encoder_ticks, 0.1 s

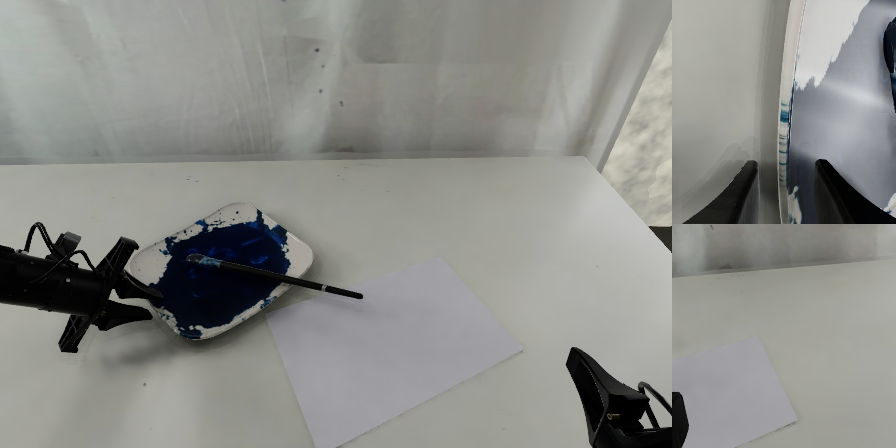R joints -1 0 1 0 20 6, 178 -280 165, 96 10 -27, 8 -99 -8, 100. L joints 14 115 -48 -76 41 35, 366 252 28, 37 -53 -76, 53 -55 65, 24. Camera -5 -36 486, 76 2 -65, 0 -100 -4
2041,2047,2058,2049,2271,2112,100,2202,3360,1499,1181,2518,2444,24

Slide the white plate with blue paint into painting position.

2041,2047,2058,2049,2271,2112,100,2193,3372,1494,1160,2514,2458,24
